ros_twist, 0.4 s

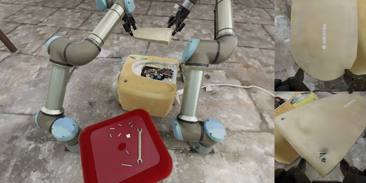R 677 -227 383, -26 50 -82, 89 45 0, 71. L 694 41 371, -15 -45 -88, -95 30 1, 81. Camera -271 1 888, 61 1 -79, 1 -100 -1

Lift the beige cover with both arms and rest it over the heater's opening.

right_twist: {linear: {x: -0.024, y: 0.001, z: 0.003}, angular: {x: -0.01, y: 0.00, z: 0.01}}
right_gripper: {position: 0.070}
left_twist: {linear: {x: -0.028, y: 0.002, z: 0.003}, angular: {x: 0.00, y: -0.01, z: 0.02}}
left_gripper: {position: 0.080}
